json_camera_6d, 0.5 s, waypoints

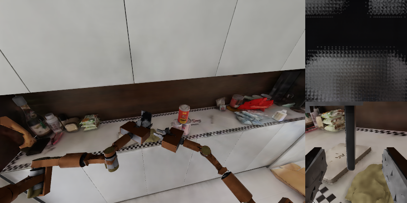R 29 197 663, -87 -20 46, 50 -26 83, 34. L -46 143 683, 50 -27 82, 86 24 -44, 76. Base. Camera 618, -2 -86 -52
{"right": {"position": [0.029, 0.197, 0.663], "rotation": [0.046, -0.943, -0.328, 0.496, -0.264, 0.828], "gripper": 0.034}, "left": {"position": [-0.046, 0.143, 0.683], "rotation": [0.077, -0.933, -0.351, 0.863, 0.238, -0.445], "gripper": 0.076}, "base": [0.000, 0.000, 0.000]}

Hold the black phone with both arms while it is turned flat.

{"right": {"position": [0.022, 0.203, 0.669], "rotation": [0.043, -0.944, -0.326, 0.506, -0.261, 0.822], "gripper": 0.029}, "left": {"position": [-0.046, 0.143, 0.683], "rotation": [0.078, -0.932, -0.353, 0.864, 0.240, -0.444], "gripper": 0.070}, "base": [0.000, 0.000, 0.000]}
